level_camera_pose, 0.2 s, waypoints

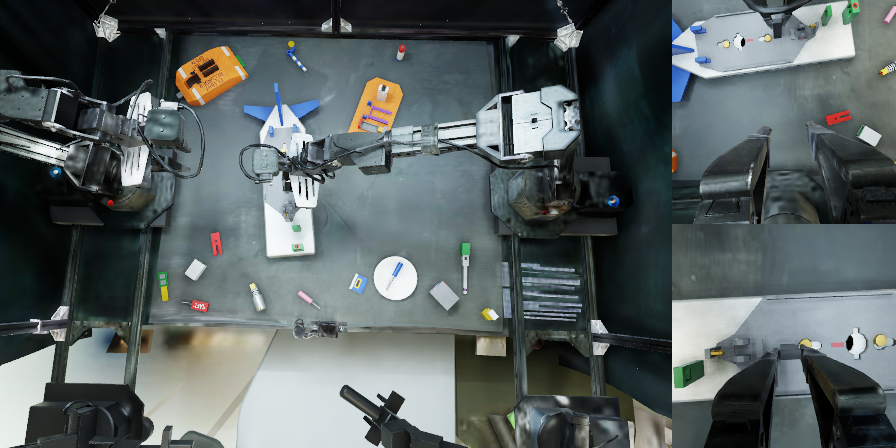R -109 870 248, -51 86 -3, -6 0 100, 15. L -275 708 248, 48 88 -1, -2 0 -100, 27. Camera 963, 0 98 18, 100 0 0
R473717312449586497494500600015 L431677312548588499498500400027

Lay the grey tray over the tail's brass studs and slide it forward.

R472718312448585497494500600000 L431677312547588499498500400028
